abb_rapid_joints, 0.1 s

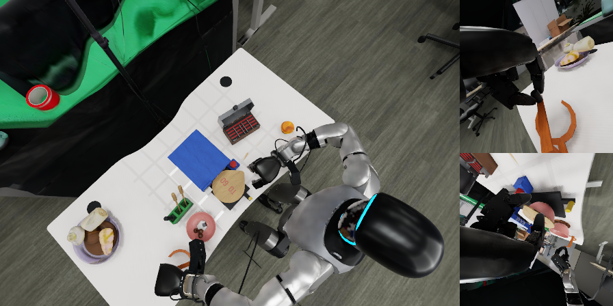R joints -37 -52 71 -5 -60 -14 -31, 236 -19 100, 30 29 -91, -11 96 27, 32, tips -9 66 128, 0 108 126, -44 51 62. L joints -57 81 -109 21 -33 21 32, 269 419 119, -3 17 -98, -97 -23 -1, 15, tips -14 -77 124, -12 -100 123, -52 -48 59. Camera 248 129 950, 15 -19 -97, -80 -61 0
T_ROB_R: MoveAbsJ [-37.0,-52.3,71.0,-4.6,-59.9,-14.3,-31.0], vmax, fine, tool0;
T_ROB_R: g_MoveTo 31.7;
T_ROB_R: Set_thumb [-8.7,66.1,128.4];
T_ROB_R: Set_index [-0.2,107.7,125.9];
T_ROB_R: Set_middle [-43.7,50.5,62.1];
T_ROB_L: MoveAbsJ [-57.1,81.2,-109.3,20.7,-32.7,21.0,31.7], vmax, fine, tool0;
T_ROB_L: g_MoveTo 14.6;
T_ROB_L: Set_thumb [-13.9,-76.5,124.4];
T_ROB_L: Set_index [-12.0,-100.1,123.3];
T_ROB_L: Set_middle [-51.7,-47.5,58.6];

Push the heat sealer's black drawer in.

T_ROB_R: MoveAbsJ [-35.3,-46.9,74.4,-8.4,-84.3,-11.3,-31.8], vmax, fine, tool0;
T_ROB_R: g_MoveTo 38.5;
T_ROB_R: Set_thumb [-8.6,66.8,128.2];
T_ROB_R: Set_index [0.0,107.0,125.7];
T_ROB_L: g_MoveTo 0.0;
T_ROB_L: Set_thumb [-13.9,-76.4,124.4];
T_ROB_L: Set_index [-12.0,-100.2,123.4];
